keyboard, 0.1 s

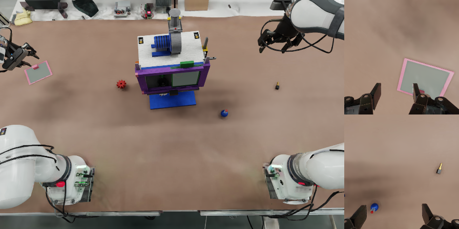R 413 607 505, 1 100 -2, 100 -1 -1, 86. L -758 794 606, 4 96 28, -70 22 -68, 53. Camera 935, -1 94 35, 100 1 0

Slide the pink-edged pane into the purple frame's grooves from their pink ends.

L> a12 f7 w4 e2 j2 x1
